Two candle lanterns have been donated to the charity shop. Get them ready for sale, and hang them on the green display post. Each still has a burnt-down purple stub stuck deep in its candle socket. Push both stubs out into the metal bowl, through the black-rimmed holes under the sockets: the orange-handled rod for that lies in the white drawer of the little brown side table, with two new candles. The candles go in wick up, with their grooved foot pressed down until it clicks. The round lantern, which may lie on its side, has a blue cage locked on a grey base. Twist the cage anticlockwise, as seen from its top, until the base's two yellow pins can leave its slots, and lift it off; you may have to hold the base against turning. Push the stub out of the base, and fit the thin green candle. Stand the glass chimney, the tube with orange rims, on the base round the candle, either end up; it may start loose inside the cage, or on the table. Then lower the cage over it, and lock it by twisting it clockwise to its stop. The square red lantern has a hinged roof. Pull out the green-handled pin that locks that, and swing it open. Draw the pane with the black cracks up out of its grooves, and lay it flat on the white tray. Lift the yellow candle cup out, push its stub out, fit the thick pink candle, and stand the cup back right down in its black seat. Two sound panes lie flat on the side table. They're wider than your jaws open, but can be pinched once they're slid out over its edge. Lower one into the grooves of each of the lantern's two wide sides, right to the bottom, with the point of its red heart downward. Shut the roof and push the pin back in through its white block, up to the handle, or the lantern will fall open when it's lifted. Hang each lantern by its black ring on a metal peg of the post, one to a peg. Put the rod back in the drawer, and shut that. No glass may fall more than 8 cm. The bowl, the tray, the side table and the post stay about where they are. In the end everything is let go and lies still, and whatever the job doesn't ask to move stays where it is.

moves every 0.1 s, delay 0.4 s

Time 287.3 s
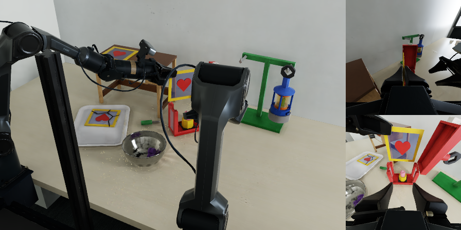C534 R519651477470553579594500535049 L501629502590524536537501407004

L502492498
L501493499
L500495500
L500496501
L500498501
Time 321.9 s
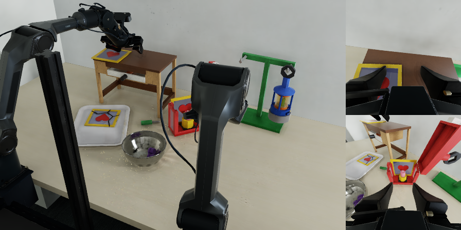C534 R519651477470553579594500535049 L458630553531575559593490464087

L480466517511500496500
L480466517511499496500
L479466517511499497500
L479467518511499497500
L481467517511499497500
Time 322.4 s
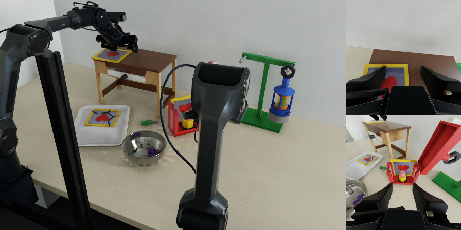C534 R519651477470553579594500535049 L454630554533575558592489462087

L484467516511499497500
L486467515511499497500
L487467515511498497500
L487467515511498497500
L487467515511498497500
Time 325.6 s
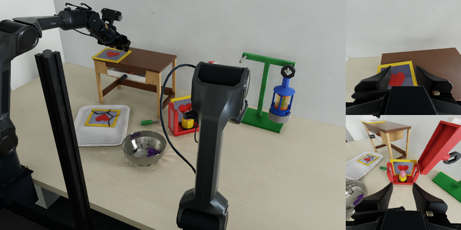C534 R519651477470553579594500535049 L449626552531568567587507452060

L503496493505504502500
L503496496504502500500
L502495498503501499500
L502495498
L502495498
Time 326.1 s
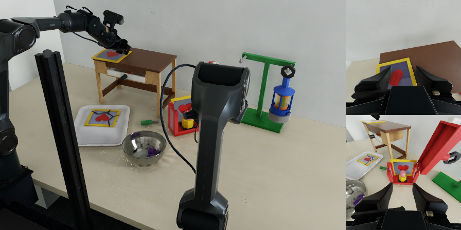C534 R519651477470553579594500535049 L450627549531567568584515447060

L502495498
L502496499
L501497500
hold
hold
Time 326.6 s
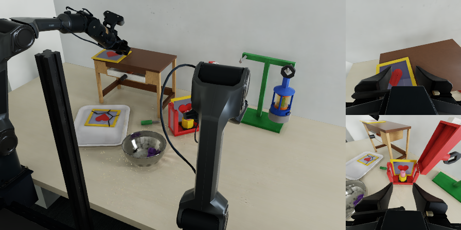C534 R519651477470553579594500535049 L450627548531565569583517447060

hold
L500505500
L500509500
L499513501
L499514502
L499515502
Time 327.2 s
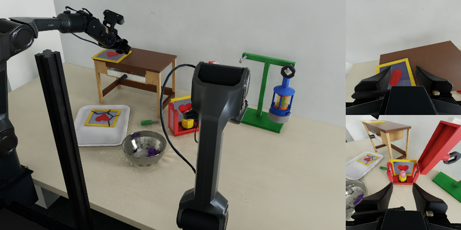C534 R519651477470553579594500535049 L450626548532564570583516447060

L499516503
L499514503
L499511502
L498508502
L498507502
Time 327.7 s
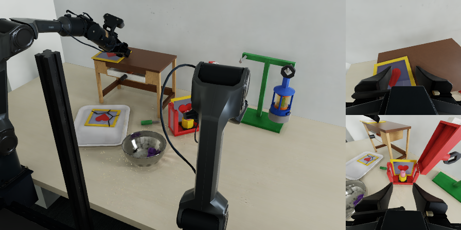C534 R519651477470553579594500535049 L450629548533563570583516446060

L499506502
L499506502
L499506501
L499505501
L496505502
L493505503
L490504504
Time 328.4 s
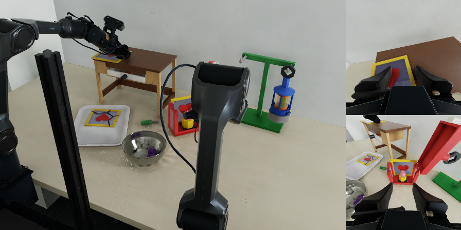C534 R519651477470553579594500535049 L451631548533563570583516446060

L488504505
L487505505
L486504504
L486504504
L486504503498499502500
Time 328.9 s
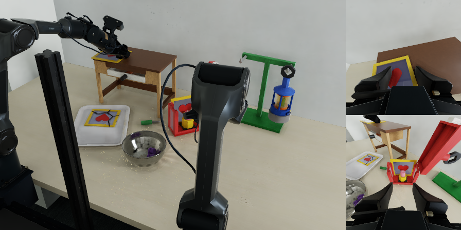C534 R519651477470553579594500535049 L449631549533563570583516446060

L488504502
L489504502
L488504502
L488504501
L490504501
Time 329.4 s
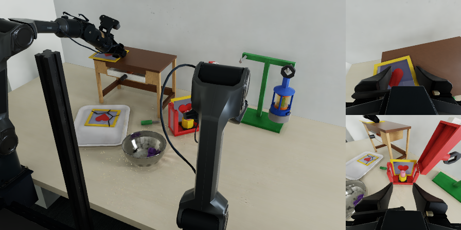C534 R519651477470553579594500535049 L446631551533563570583516447060

L493504499
L494504498
L494504498
L495504498
L495504498
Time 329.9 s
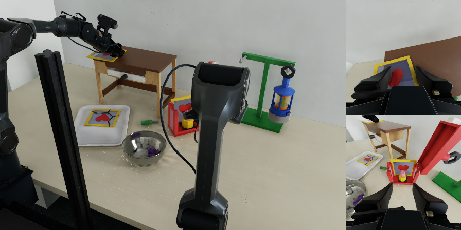C534 R519651477470553579594500535049 L444631552533563570583516447060

L495504498
L496504498
L497504498
L499503499
L500504499
L500503499
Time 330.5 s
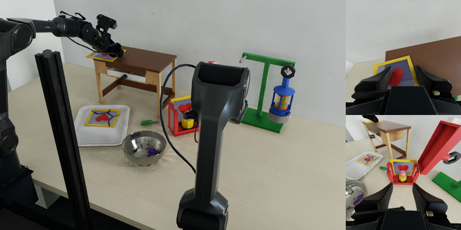C534 R519651477470553579594500535049 L443631553533563570583516447060

L500503499
L500503499
L500502499
L500502499
L500502500
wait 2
L503501498
L506500497
L508500496
L509499495
L510490496
L510481496
L510472496
L511464498502501498500
